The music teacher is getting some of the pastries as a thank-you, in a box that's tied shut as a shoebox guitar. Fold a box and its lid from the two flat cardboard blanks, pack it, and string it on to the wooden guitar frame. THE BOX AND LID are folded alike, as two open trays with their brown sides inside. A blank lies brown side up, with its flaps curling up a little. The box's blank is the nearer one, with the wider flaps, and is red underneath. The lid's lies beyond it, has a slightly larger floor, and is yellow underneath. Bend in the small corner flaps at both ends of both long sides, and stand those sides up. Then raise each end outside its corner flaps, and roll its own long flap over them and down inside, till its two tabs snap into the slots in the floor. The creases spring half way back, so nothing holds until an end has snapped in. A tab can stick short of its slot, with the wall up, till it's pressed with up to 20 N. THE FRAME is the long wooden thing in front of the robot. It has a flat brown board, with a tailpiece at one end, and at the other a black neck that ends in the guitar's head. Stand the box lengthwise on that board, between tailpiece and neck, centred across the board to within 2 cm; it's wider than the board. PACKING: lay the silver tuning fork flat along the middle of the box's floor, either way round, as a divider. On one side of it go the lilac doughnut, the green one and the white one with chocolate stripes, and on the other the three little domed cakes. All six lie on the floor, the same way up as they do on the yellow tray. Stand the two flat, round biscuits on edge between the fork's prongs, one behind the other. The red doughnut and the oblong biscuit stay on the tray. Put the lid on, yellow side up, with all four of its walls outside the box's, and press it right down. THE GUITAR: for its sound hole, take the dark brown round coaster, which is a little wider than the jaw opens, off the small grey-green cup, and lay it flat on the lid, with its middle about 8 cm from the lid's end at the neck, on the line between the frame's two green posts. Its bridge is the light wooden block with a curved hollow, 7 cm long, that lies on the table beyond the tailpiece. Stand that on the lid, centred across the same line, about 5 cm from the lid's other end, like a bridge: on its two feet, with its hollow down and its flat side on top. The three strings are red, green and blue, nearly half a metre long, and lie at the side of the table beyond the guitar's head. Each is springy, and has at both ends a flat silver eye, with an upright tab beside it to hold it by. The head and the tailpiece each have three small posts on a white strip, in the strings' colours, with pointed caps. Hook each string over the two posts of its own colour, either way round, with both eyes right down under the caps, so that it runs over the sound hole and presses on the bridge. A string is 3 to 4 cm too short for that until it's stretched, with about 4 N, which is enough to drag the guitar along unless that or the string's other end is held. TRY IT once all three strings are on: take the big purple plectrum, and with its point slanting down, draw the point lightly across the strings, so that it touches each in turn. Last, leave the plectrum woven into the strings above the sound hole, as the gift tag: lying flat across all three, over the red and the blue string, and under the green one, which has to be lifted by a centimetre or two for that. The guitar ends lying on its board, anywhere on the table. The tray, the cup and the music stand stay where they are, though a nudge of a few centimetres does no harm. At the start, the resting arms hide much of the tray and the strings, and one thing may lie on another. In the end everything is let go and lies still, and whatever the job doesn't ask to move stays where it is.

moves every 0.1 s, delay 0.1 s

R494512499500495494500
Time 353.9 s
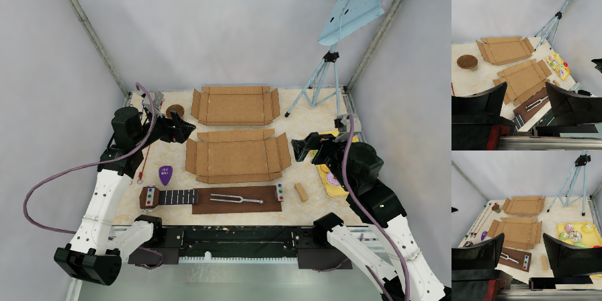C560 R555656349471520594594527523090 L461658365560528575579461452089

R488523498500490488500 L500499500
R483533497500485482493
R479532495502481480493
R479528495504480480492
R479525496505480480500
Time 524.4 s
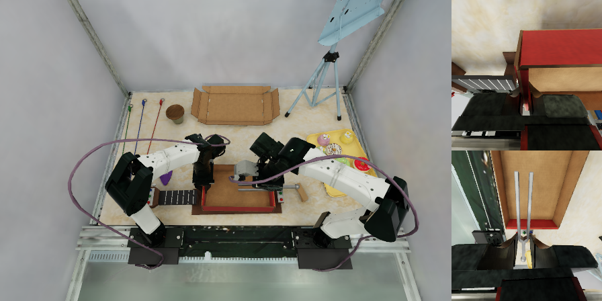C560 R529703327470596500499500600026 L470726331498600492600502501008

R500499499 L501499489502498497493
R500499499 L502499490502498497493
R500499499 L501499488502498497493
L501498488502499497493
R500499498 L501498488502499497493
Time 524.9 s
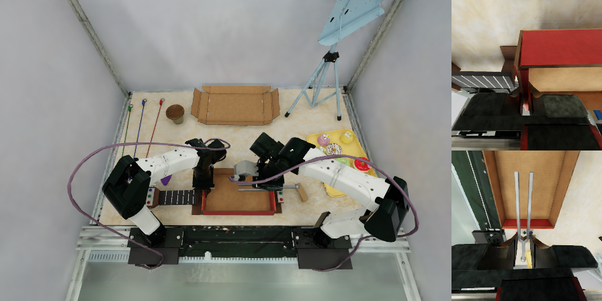C560 R529703327470596500499500600026 L471726327498600492600502501008

R500499499 L501498490502499497493
L501499492502498497493
L500499495502498497493
L500498497502498497493
L500498497502499497493
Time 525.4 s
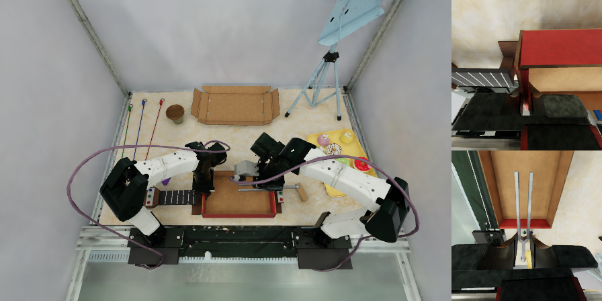C560 R529703327470595500499500600026 L471726325498600493600502502008

L501498497502499497493
L501498497502499497493
L500498497502499497493
L500498497502499497493
L500498497502500497493
L500498497502500497493
L500498497502500497493
L500498497502500497493
L500498497501500497493
L500497497
L501498498
hold
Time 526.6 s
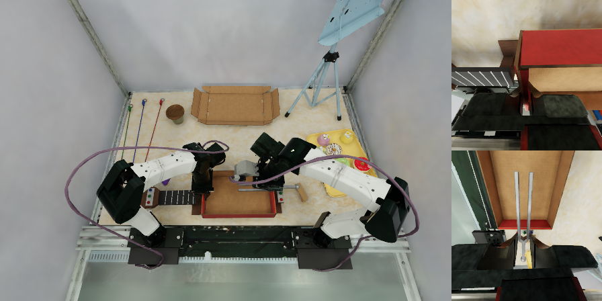C560 R529703327470595500499500600026 L471726324500600494600500502008

hold
hold
hold
hold
hold
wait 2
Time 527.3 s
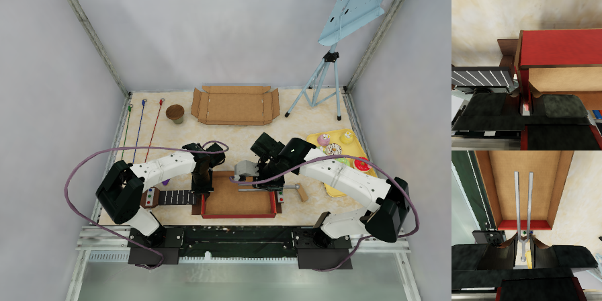C560 R529703327470595500499500600026 L471726324501600494600499502008

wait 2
L499508501
L498515502501500500493
L497521503
L497521504
L500517506
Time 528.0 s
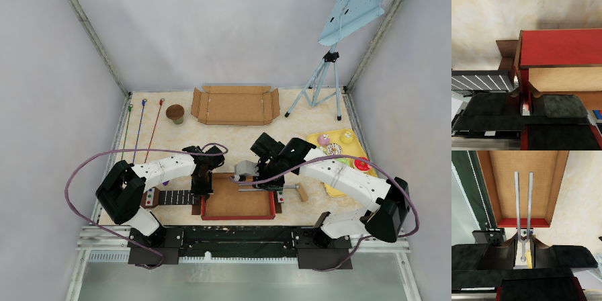C560 R529703327470595500499500600026 L470729323501600494600499502008

L500516505
L500516505
L498516503
L498516503
L498516503
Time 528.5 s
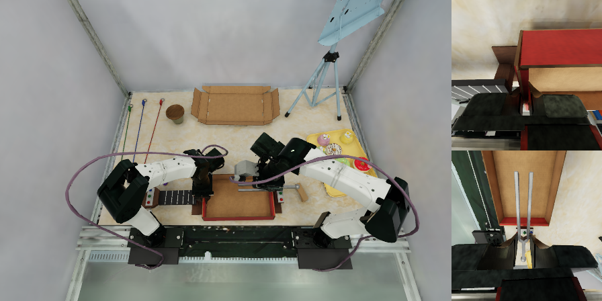C560 R529703327470595500499500600026 L471733323503600495600497502008

L498516503
L497514503
L497511502
L497508503
L497506502
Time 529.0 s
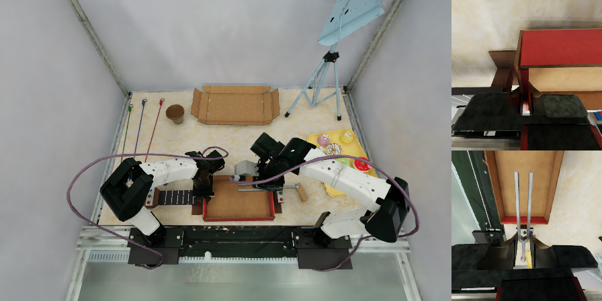C560 R529703327470595500499500600026 L471736324503600496600497502008

L496506502
L496506501
L496506501
L496506501
L496506501
L496506501
L496505501
L497503502
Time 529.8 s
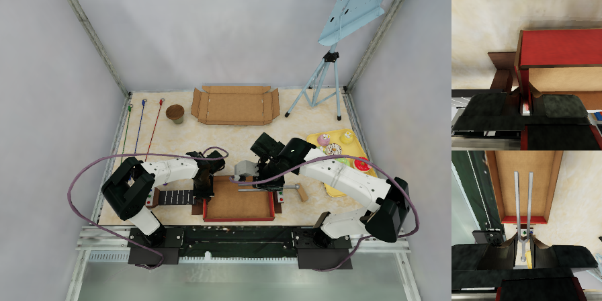C560 R529703327470595500499500600026 L471737324502600495600498502008

L498501503
L498501502
L498501502
L498501502
L498500502
L498500501
L498500501
L497500501
L498500501
L498500501
L498500501501499501514
L499499501
L499499500501499501507
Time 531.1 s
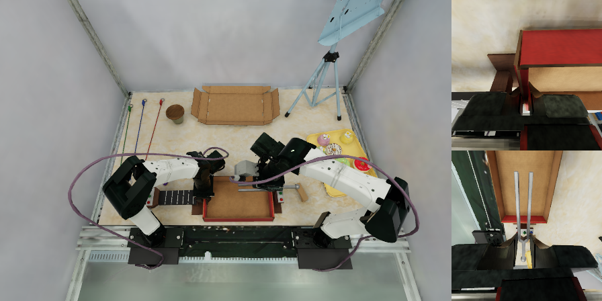C560 R529703327470595500499500600026 L471738324502600495600498501014

L500498500
L500489500
L499480499
L499466499501499501505
L501452501502499500505
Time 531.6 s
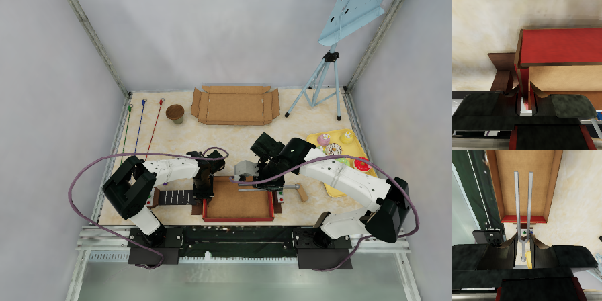C560 R529703327470595500499500600026 L470737323502600494600499501017

L500443504503499499507
L497441504
L492444502501500502500
L490459499499500503500
L481469509502503503500
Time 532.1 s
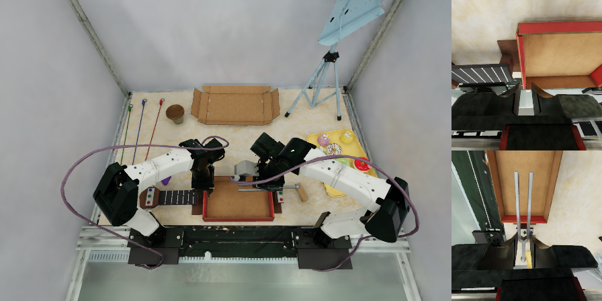C560 R529703327470595500499500600026 L472719326504600497600496502024

L474475519506507502500
L470474530509509501500
L477476528510509499500
L478476530511511499500
L477478531512512499500
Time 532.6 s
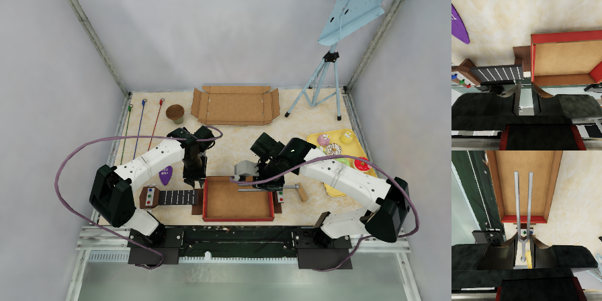C560 R529703327470595500499500600026 L465713334504600500600496497024

L474476538513513499500
L479478532512511499500
R490501500 L480476534513512499500
R481502500 L480476535514513499500
R473502501 L477474542515513498500
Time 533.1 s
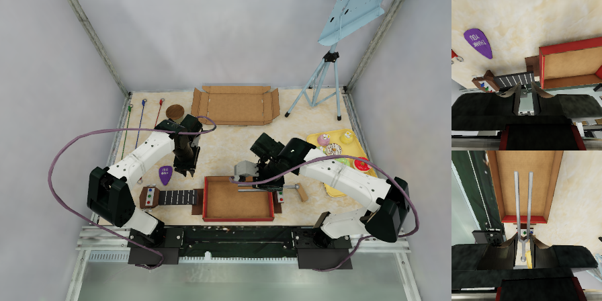C560 R528703326470595499498500600026 L457709344506600508599495486024

R475501505 L482477536514511499500
R471497509502504502490 L483477537514512499500
R469495511503504503490 L482478538514513499500
R464496511504504503490 L478477544515513498500
R470497511504503503490 L484480538513510498500
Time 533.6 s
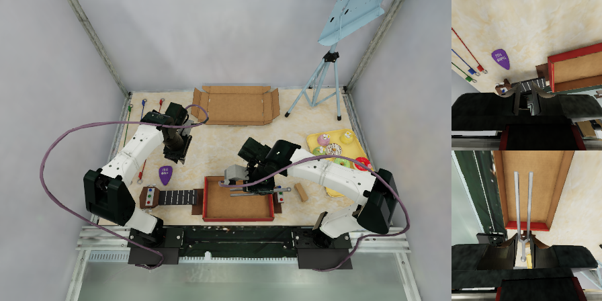C560 R520705324472596496495503600026 L447703355508598519597497475024

R471498511504504502490 L486482538512512498500
R470497511504504502490 L487481539512513498500
R465497511504504502490 L482478545513513497500
R470498510504503503490 L486480539513511497500
R472506510503504503490 L495484527510509498500
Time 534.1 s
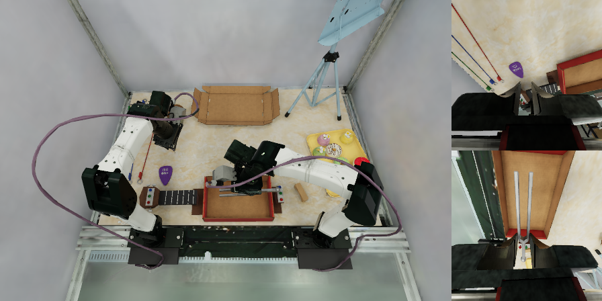C560 R511706324472596496495503600026 L439699368512595528594498465024

R472513511503504503490 L503489515507507498500
R476512511504504502490 L506490511505505498500
R480516510504503502490 L505490510505503498500
R485516510504503502490 L505490510505502498500
R489519510504503502490 L505490510505501498500
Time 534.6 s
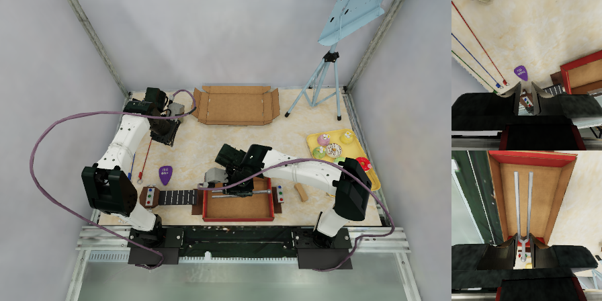C560 R504711325471596497496502600026 L437698370514594530591499460024

R494518508503503500490 L505490509505501498500
R495518507502503500490 L504490510505501498500
R495515507502503500490 L504490509505501498500
R494515507502503501490 L504490510505501498500
R495516506502502500490 L505490510505501498500
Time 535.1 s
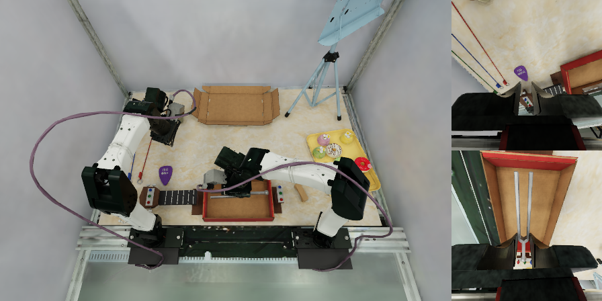C560 R503715325470595498496501600026 L437698370514594530591499459024

R496516506502502500490 L505490510505501498500
R496515506502502500490 L505490510505501498500
R496514506502502500490 L504490510505501498500
R496511506502502500490 L504490510505501498500
R496508506502502500490 L504491509505501498500
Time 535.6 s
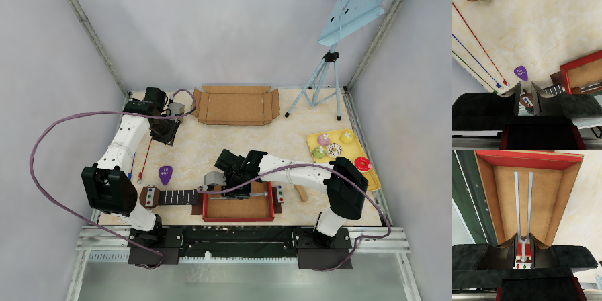C560 R503719325469595498496501600026 L438698371514594530591499459024

R497506506502502500490 L504493507504501498500
R498506505 L503493506504501499500
R498506505 L503493506503501499500
R499506505 L503493506503501499500
R499506505501502499490 L503493506503500499500
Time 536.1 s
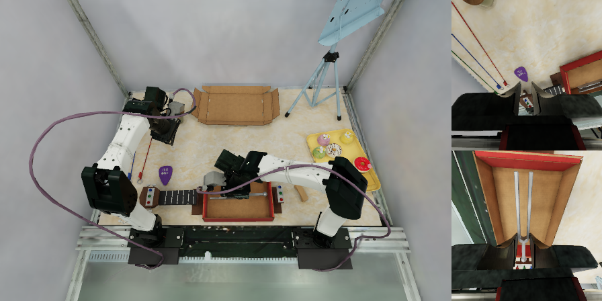C560 R502720326469595498496501600026 L438697371515594531591499459024

R499506505501502499490 L503494506503500499500
R499506505 L503494505503500499500
R499506505501502499490 L503494505503500499500
R499505505501502499490 L503494505503500499500
R499505505 L503494505503500499500
R499502504 L502494505503500499500
R500501504 L502494505503500499500
R500501504 L502495505
R500501504 L502496504
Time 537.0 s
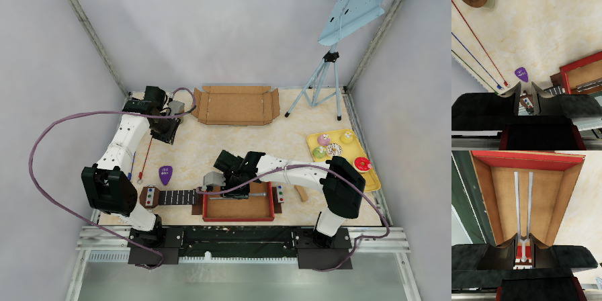C560 R502721326469595498497501600026 L438697372515594532591499459024

R500501504 L502496503
R500501504 L502496503
R500501503 L502496503
R500501503 L502496503
R501501502 L502496503
R501500502 L502496503
L502497502
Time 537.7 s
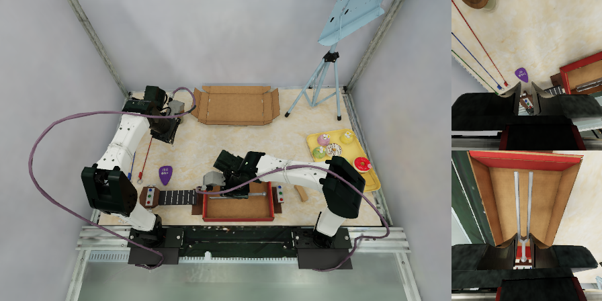C560 R502721326469595499497500600026 L438696372515593533591499459024

L502498501
hold
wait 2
R502509500
R503519498500502500490
R504525498
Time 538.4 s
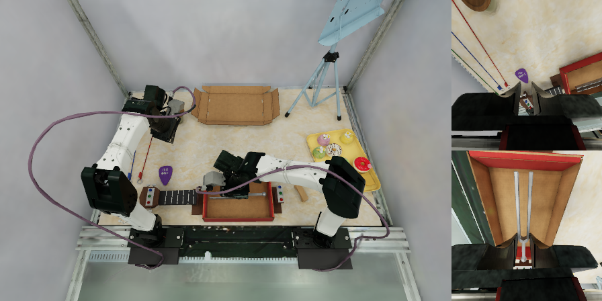C560 R502722326469595499498500600026 L438696373516593533591500459024

R501525499
R496515502
R494512503
R494511503
R496512502
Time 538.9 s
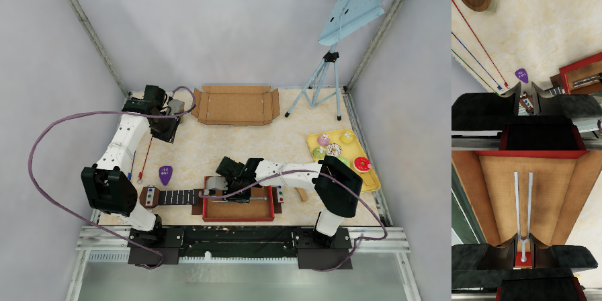C560 R503730325470595499499501600026 L438696373516593534591499459024

R498510501
R498508501
R498507502
R498508502
R499510501
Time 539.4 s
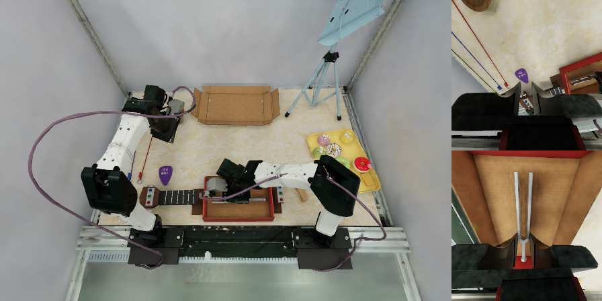C560 R503734325469595499499501600026 L438696373516593534591499459024

R499510501
R499506501
R498503501
R499501501
hold
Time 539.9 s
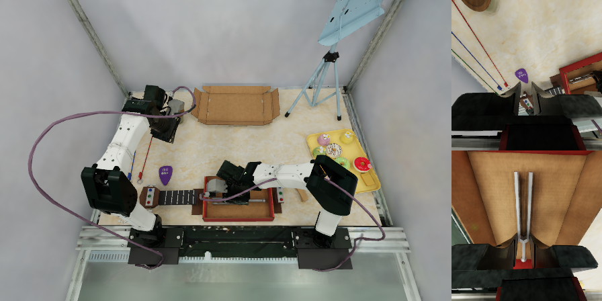C560 R503736325470595499499501600026 L438696373516593534591499459024

hold
hold
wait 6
R500500500500500500514
hold
R500500500500500500515
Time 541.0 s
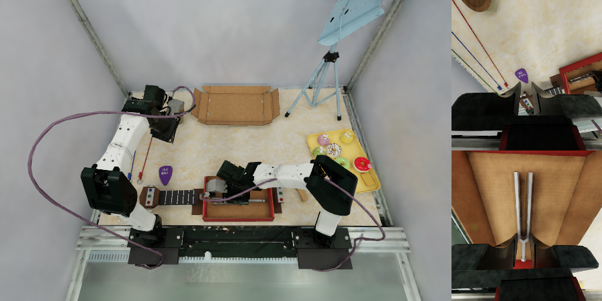C560 R503736326469595499499500600032 L438696373516593534591499459024

hold
R501476500
R501453500
R501430500
R498411502
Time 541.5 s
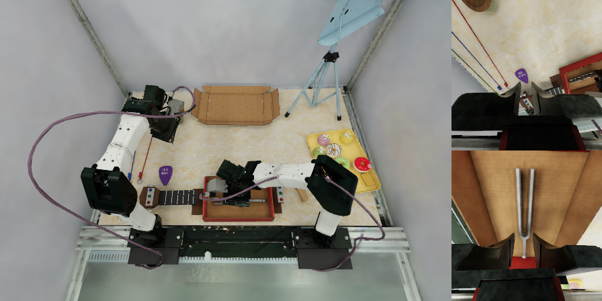C560 R503733325471596498499502600041 L438696373516593534591499459024

R515417507501502501500
R536432510500505498500
R552461512498506496507
R557479515498507496507
R551489516499504498505
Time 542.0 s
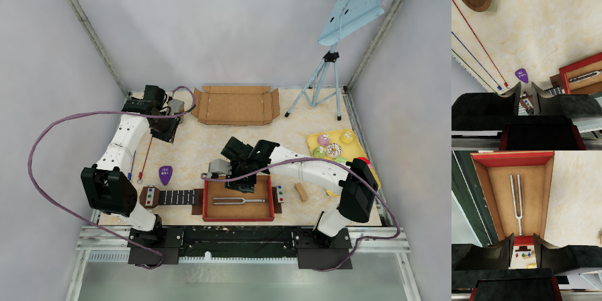C560 R509708332467594503507499600045 L438696373516593534591499459024

R537496507
R535499506498500499500
R535499508498500500500
R540498511499501501500
R532496509
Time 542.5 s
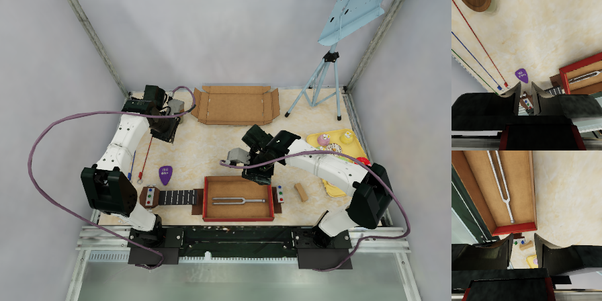C560 R524708339470595506517499599048 L438696373516593534591499459024

R531496508500499502507
R531497508499499502507
R537499510498501502506
R530497508
R529497507499499502500
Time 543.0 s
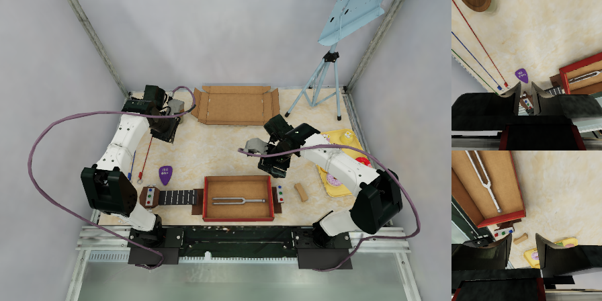C560 R539708347471595510526498596054 L438696373516593534591499459024

R529497507499499502500
R535498510499500502500
R529498506
R527498506499499502507
R527499507498498503507
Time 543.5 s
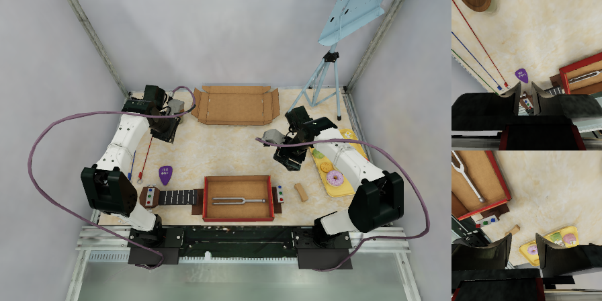C560 R552708354472595513534497594056 L438696373516593534591499459024

R533499511498500503506
R527499510498500503500
R524497512499499503500
R523494516501499503500
R529492521501500504500
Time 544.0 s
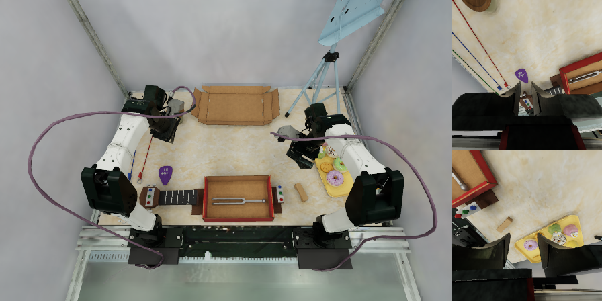C560 R565710358473595513540499592062 L438696373516593534591499459024

R524493517501500503500
R524494516501499503507
R524494516501499504507
R530493521501501504505
R524493517501501504500
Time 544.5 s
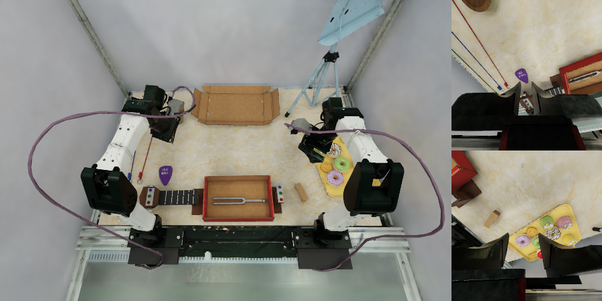C560 R576710364473595515545499589068 L438696373516593534591499459024

R524494516501500503505
R524494516501500504505
R529493521501501504500
R524494517501501504500
R524497516501501504500
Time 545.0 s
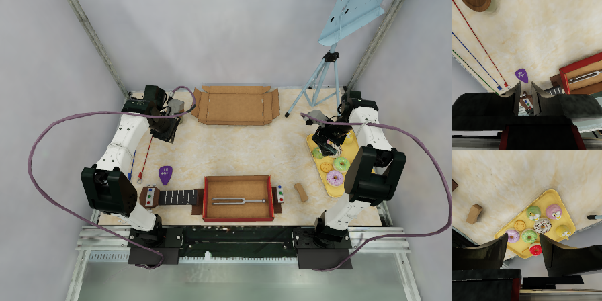C560 R592711373474595518553498585072 L438696373516593534591499459024

R523498515501501504500
R526499519501502504500
R522499515501502504500
R513505510501502504509
R503509506501501504509
